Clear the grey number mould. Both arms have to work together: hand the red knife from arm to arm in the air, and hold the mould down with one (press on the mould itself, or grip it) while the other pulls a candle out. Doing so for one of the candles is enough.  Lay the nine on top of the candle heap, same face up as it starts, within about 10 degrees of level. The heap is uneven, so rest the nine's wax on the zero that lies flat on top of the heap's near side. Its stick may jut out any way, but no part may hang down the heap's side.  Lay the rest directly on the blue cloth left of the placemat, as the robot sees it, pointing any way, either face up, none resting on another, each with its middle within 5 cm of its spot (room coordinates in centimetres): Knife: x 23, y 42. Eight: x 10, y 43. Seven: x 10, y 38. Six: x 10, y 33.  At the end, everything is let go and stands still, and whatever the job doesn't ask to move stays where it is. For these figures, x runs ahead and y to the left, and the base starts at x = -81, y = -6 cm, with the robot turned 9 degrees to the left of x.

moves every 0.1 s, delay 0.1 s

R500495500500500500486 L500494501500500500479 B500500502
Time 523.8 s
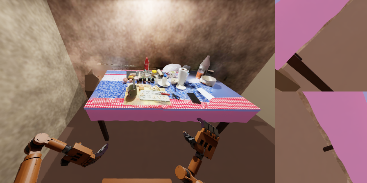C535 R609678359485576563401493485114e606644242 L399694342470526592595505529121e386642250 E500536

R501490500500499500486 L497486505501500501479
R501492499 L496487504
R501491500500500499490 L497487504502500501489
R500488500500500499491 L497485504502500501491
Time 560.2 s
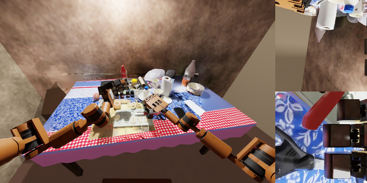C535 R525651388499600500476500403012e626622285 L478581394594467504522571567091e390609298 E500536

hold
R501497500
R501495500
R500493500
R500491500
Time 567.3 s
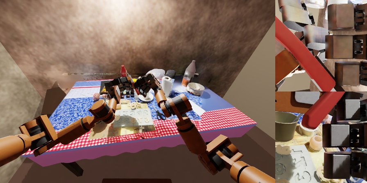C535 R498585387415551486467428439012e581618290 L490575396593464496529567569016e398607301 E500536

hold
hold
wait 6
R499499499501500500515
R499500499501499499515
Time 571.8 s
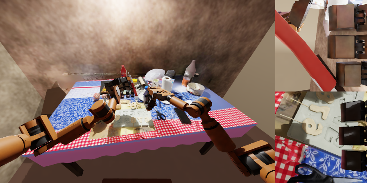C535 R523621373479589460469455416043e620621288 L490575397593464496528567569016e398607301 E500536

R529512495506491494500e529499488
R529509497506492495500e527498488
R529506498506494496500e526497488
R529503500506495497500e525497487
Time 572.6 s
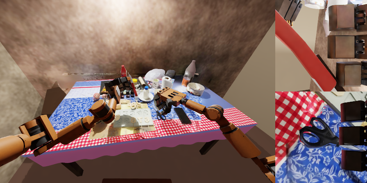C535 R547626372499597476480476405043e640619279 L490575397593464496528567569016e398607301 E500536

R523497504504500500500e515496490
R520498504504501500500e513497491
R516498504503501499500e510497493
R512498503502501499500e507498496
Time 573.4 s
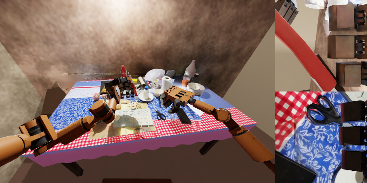C535 R560625375502599485479486403043e648616274 L490575397593464496528567569016e398607301 E500536

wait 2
L497501502501500502500e497500500
L490502509502501507500e488499500
L479503517504502513500e476497500
L467504522506502518500e465495498
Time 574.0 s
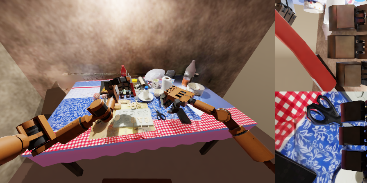C535 R560625375502599485479486403043e648616274 L487576399596472494524568570016e394606301 E500536

L458503524508502523500e458493497
L450501524509502526500e454490494
L444498521510501527500e453488492
L442496516511501527500e454486490
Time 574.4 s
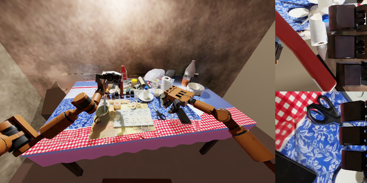C535 R560625375502599485479486403043e648616274 L468577409599509490502563577016e377603299 E500536

L443495512511501526500e457485488
L450494507509500522500e465486488
L460494504507499517500e473488490
L477495501505500510500e485493494
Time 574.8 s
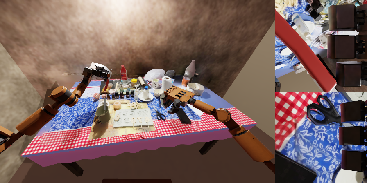C535 R560625375502599485479486403043e648616274 L446575414589545493482549586016e361597295 E500536

L492498500502500504500e494497497
hold
hold
hold
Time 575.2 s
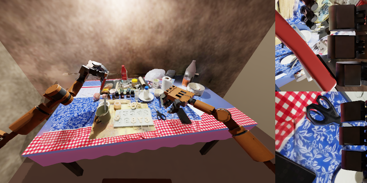C535 R560625375502599485479486403043e648616274 L442574414586551494480545587016e357596293 E500536

hold
L498504502500500502500e499500499
L491514506500500507500e499501498
L482526510501499513500e497503496
L473537514501499518500e496504495
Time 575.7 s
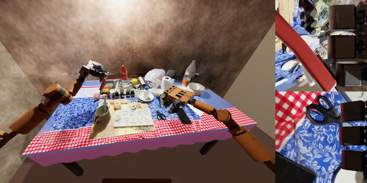C535 R560625375502599485479486403043e648616274 L440577415582557495476542588016e357596293 E500536

L464550516501499524500e496504494
L456559514501500527500e495505492
L447564511501501530500e494505491
L441568507501502531500e493505491
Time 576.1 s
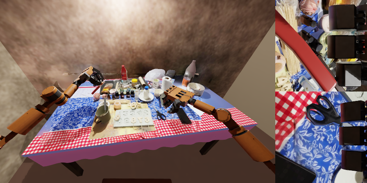C535 R560625375502599485479486403043e648616274 L423600422555583497462529588016e355598290 E500536

L436568501500502530500e494505491
L435566495499503529500e493504490
L435563491500504529500e494504491
L441555486500505525500e494504492
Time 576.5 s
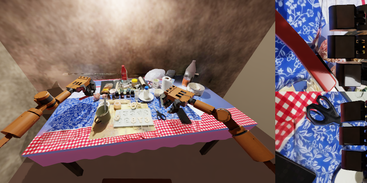C535 R560625375502599485479486403043e648616274 L395629422512599496457508590016e352600287 E500536

L449547484499506520500e495503493
L457538485499505516500e496502495
L469527487500504512500e497501495
L482516492500503507500e498501497
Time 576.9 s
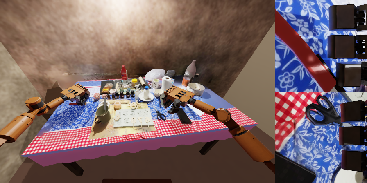C535 R560625375502599485479486403043e648616274 L376646416485599496462498592016e350601284 E500536

L494506497e499500499
hold
hold
hold
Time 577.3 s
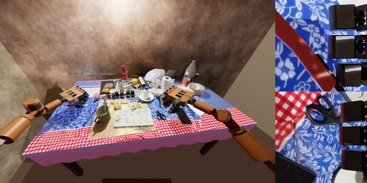C535 R560625375502599485479486403043e648616274 L371651414479598496465496593016e350601283 E500536

hold
L503503500497499494500
L506507501494498487500
L504510501496499492500
L501511499
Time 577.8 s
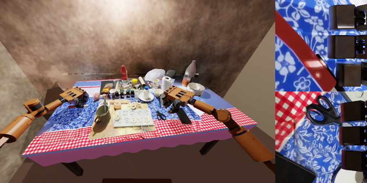C535 R560625375502599485479486403043e648616274 L372652414487599492463503593016e352601285 E500536

L501507499
L501504500
L500502500500500500512
L500501500500500500512
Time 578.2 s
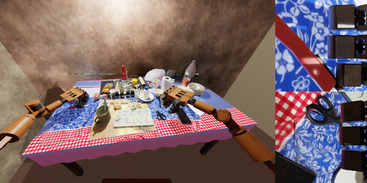C535 R560625375502599485479486403043e648616274 L373654414490599491463504593021e353601286 E500536

hold
hold
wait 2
L500500500500500500511
L500500499500500500511
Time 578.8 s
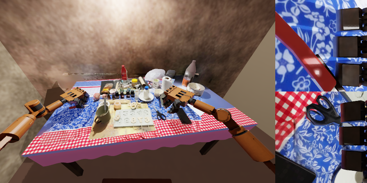C535 R560625375502599485479486403043e648616274 L373654414490599491463504593027e354601287 E500536

hold
hold
hold
hold
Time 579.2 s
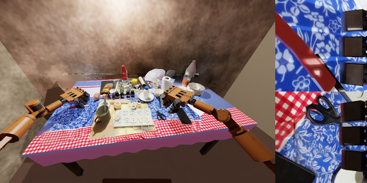C535 R560625375502599485479486403043e648616274 L373654414490599492463504593037e353601286 E500536

hold
L499497501500500501507
L498494501500500501507
L498489501500500501514
L499486500500500500514
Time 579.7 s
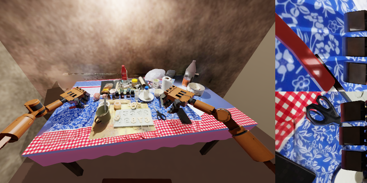C535 R560625375502599485479486403043e648616274 L373653414489599491464505593049e353601286 E500536

L499490500
L499490501500500500516
L499487501500500500517
L499485500
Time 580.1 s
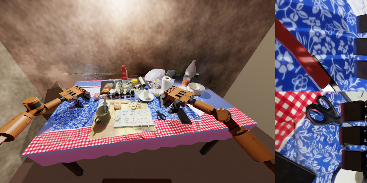C535 R560625375502599485479486403043e648616274 L373649414489599490464505593072e350599285 E500536

L499485500
L499489500
L499494501
hold
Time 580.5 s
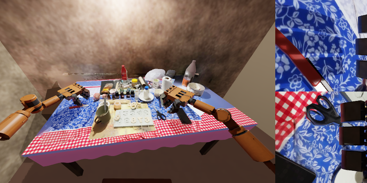C535 R560625375502599485479486403043e648616274 L372643414489599491464505593073e348596284 E500536

hold
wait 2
L504496500501501501500e499499499
L515484499502504501500e497497499
L529468498504508501500e495493500
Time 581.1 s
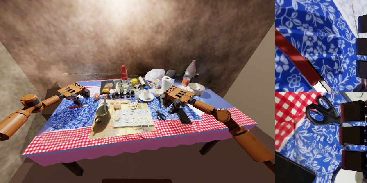C535 R560625375502599485479486403043e648616274 L374642414488599492465504594073e347596284 E500536

L542456494506513503500e493490500
L554448486508516504500e492487500
L561445477508518505500e490485498
L566446466507520506500e490483499
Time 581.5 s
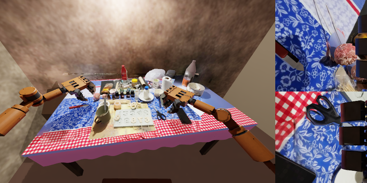C535 R560625375502599485479486403043e648616274 L394622410484599504485494599073e344591284 E500536

L568451455507522508500e490482498
L565459446507521509500e489482497
L561466438506521509500e489483495
L552477435505519509500e490484495
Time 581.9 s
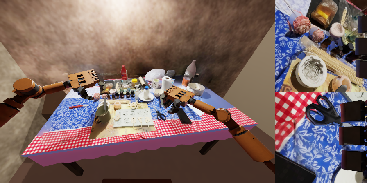C535 R560625375502599485479486403043e648616274 L423602389477595520518484597073e340584283 E500536

L544484435504518509500e491485495
L534492440503515508500e492486495
L525496449503512507500e493489495
L516499462502509506500e495492496
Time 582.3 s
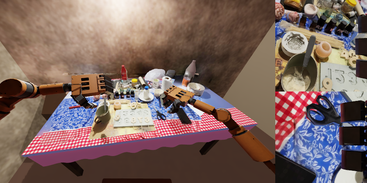C535 R560625375502599485479486403043e648616274 L441596362472591530543484589073e336578281 E500536

L509500477501505503500e498496498
L503500492e499499499
hold
hold
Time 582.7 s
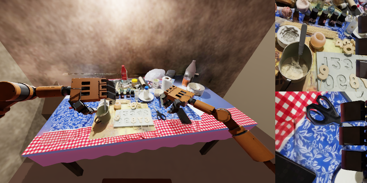C535 R560625375502599485479486403043e648616274 L445596353471589534550484585073e335576280 E500536

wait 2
L506509507500499499500e504504504
L519534523499497496500e514515512
L530565536498494496500e525527519
L533590535497491499500e532532521
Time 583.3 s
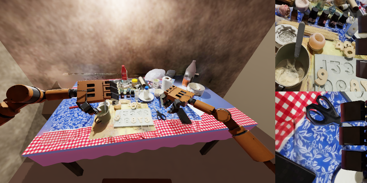C535 R560625375502599485479486403043e648616274 L449606361472590533546482587073e339580283 E500536

L529592524498492502500e531529517
L518566509498495503500e522519511
L508527501e509508504
L502504501
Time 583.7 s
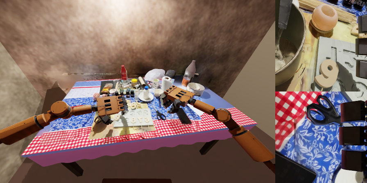C535 R560625375502599485479486403043e648616274 L459638368467590527538487591073e349590289 E500536

hold
hold
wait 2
L499500504
L497500508
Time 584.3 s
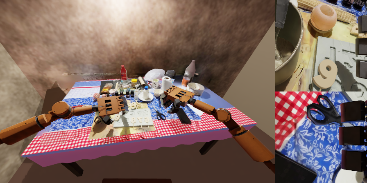C535 R560625375502599485479486403043e648616274 L459638369467590527538486592073e350591289 E500536

L498499508
L499499507
L498500507
L498500506
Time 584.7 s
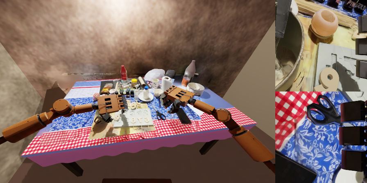C535 R560625375502599485479486403043e648616274 L458638373466590528538486592073e351591290 E500536

L499500505
L500500503
L499501502
L499503502
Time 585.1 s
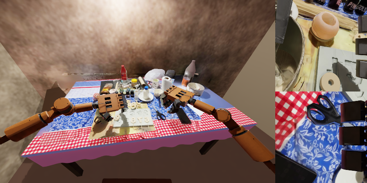C535 R560625375502599485479486403043e648616274 L457638375466590528537486592073e352592291 E500536

L499503503
L500502502
L500502502
L500502502
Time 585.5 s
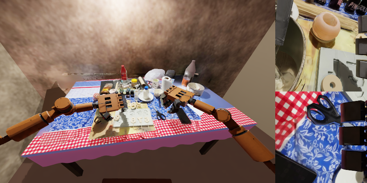C535 R560625375502599485479486403043e648616274 L457639376466590528537486592073e352593291 E500536

L500502502
L500502501
L499502501
L500502501
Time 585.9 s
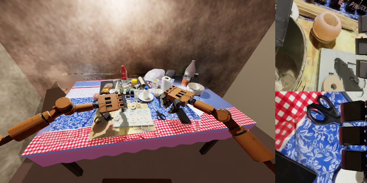C535 R560625375502599485479486403043e648616274 L456640377466590528538486592073e353593291 E500536

L500502500
L500502499
L500503500
L500503500
